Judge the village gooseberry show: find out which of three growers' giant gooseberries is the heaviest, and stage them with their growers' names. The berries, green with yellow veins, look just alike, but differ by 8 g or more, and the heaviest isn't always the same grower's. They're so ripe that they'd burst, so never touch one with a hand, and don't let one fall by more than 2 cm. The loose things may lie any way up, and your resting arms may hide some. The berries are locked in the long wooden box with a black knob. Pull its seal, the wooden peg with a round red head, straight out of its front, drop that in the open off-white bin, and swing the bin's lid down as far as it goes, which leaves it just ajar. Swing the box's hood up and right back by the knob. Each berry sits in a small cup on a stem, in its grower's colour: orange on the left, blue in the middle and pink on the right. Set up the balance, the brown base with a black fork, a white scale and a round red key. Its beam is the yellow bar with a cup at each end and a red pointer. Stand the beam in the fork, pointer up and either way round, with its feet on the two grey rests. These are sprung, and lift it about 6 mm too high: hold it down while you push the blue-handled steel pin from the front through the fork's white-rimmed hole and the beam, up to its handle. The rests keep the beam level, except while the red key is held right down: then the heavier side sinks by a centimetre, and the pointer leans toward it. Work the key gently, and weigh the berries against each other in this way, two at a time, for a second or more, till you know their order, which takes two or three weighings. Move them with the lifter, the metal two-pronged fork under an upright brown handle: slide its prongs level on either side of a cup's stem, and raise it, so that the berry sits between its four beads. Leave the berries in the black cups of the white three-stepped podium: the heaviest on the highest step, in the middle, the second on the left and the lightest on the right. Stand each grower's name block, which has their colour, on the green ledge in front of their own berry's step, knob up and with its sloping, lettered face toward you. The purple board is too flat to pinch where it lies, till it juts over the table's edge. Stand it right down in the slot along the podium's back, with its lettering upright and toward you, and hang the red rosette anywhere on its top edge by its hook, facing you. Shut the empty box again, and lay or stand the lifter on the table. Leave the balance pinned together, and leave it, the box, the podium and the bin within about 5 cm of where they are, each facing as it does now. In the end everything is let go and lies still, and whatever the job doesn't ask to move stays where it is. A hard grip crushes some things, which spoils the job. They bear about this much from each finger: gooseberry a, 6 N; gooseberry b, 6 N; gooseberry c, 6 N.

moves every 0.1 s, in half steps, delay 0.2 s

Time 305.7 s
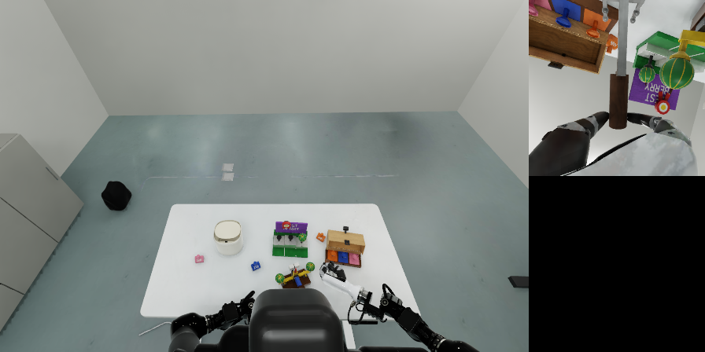C546 R556751364495533594404524486020e626706271 L533781341548549573584499445000e425741301

L501508498
L499510497
L499510497
L499510497
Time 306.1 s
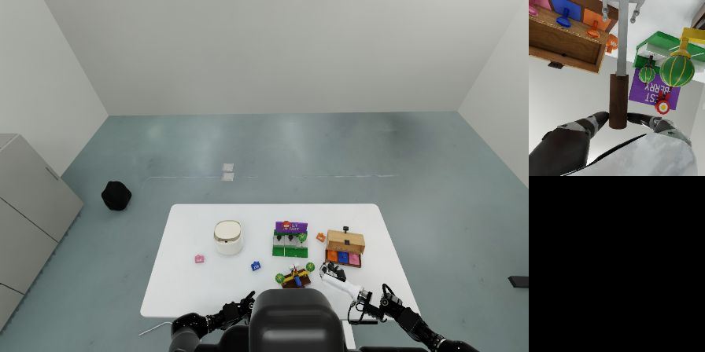C546 R556751364495533594404524486020e626706271 L533781341548549573583499445000e426741301

L499508497
L499508497
L499506497e499494509
L499504497e499494509
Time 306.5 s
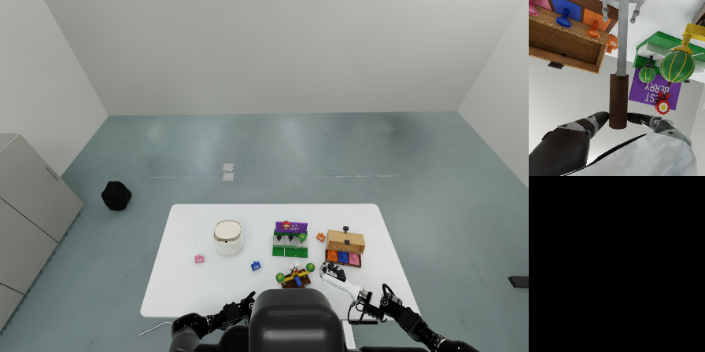C546 R556751364495533594404524486020e626706271 L533782341549549573583499445000e426741301

hold
hold
L499504497
L499504497
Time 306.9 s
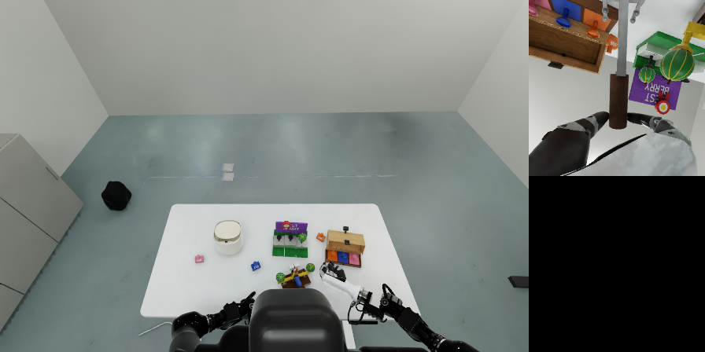C546 R556751364495533594404524486020e626706271 L533782341548549573583499445000e426741302

hold
hold
hold
hold
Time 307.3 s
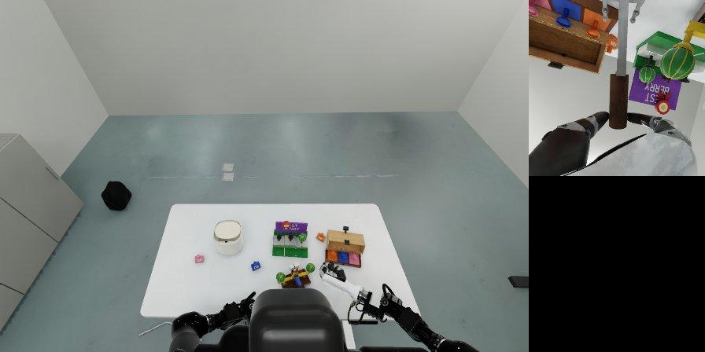C546 R556751364495533594404524486020e626706271 L533783341548549573583499445000e426741302

hold
hold
hold
hold
hold
hold
hold
hold
L500502500
L500504500
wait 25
L500502500
hold
L500496500
L500494500
L500488500
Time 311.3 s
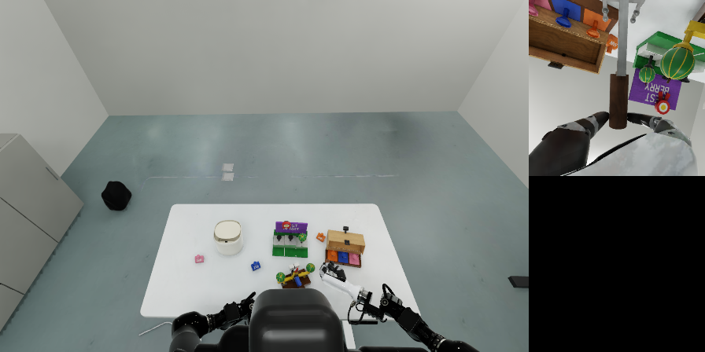C546 R556751364495533594404524486020e626706271 L533783341548549572583499445000e426740302

L501484503
L502480504
L502478504
L501470506
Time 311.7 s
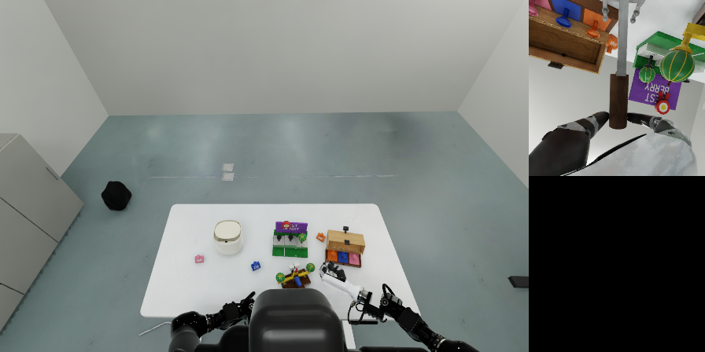C546 R556751364495533594404524486020e626706271 L532782340548550572583500444000e425740302

L501464506
L501470506
L502470504
L502464504
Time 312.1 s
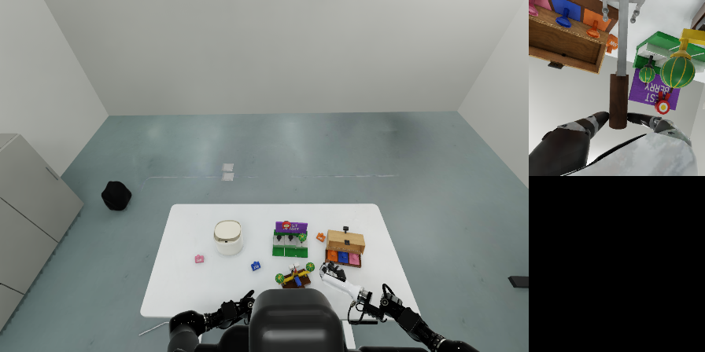C546 R556751364495533594404524486020e626706271 L532778340548550572583500444000e424739303

L504460505
L501460506
L501462506
L502462504
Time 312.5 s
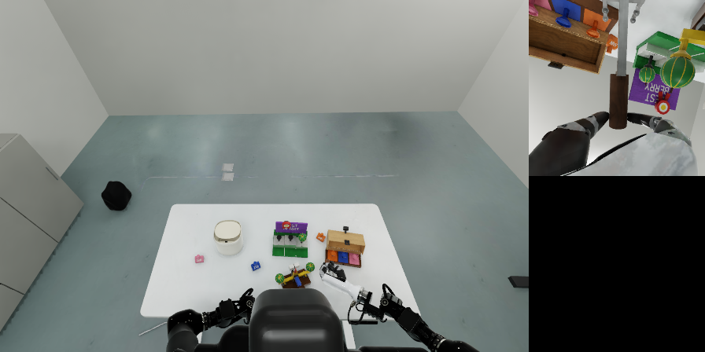C546 R556751364495533594404524486020e626706271 L532772340548550572583500445000e422738304

L502462504
L502460504
L502460504
L502460504e498504492
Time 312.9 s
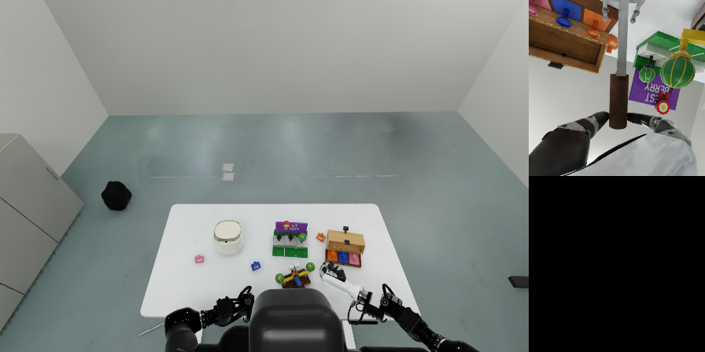C546 R556751364495533594404524486020e626706271 L532767340548550572583500445000e421737304

L502460504e499508490
L505472496
L504468498
L502464501
